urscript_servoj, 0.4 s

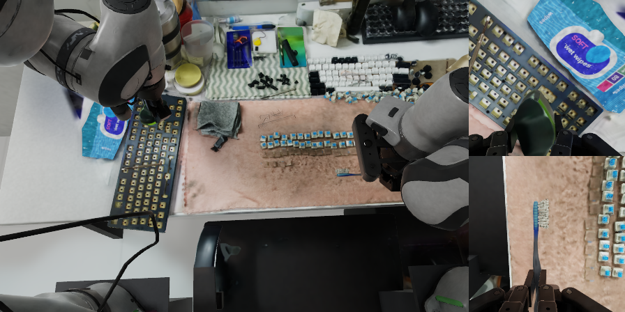R joints 42 1 -16 -171 0 172 -65, 277 -224 75, 0 0 -100, 100 1 0, 9. L joints -7 17 -4 -143 21 158 -155, 451 275 77, 2 12 -99, 84 54 8, 43. Camera 49 96 811, 35 -1 -94, -4 -100 -1
servoj([0.7395, 0.0190, -0.2783, -2.9888, 0.0070, 3.0007, -1.1378]) # right
rq_move(228) # right
servoj([-0.1208, 0.2892, -0.0667, -2.5028, 0.3716, 2.7638, -2.6991]) # left
rq_move(130) # left

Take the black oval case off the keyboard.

servoj([0.7805, 0.0235, -0.3136, -2.9844, -0.0198, 3.0039, -1.0812]) # right
rq_move(255) # right
servoj([-0.1207, 0.2343, -0.0699, -2.5404, 0.3661, 2.7416, -2.6962]) # left
rq_move(247) # left
